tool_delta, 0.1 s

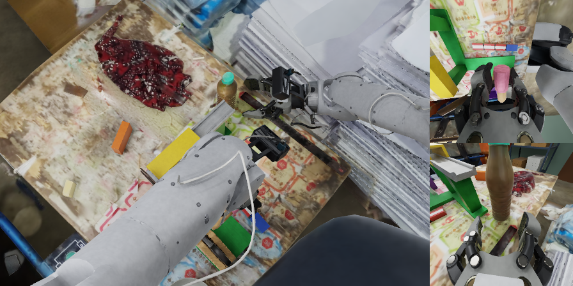R 75 947 441, -98 17 6, 6 0 100, 80. L 57 829 174, 18 98 6, 70 -8 -71, 32. Camera 998, 0 95 32, 100 0 0

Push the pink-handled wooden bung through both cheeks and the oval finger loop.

R500500500500500500501 L501508536497501498468
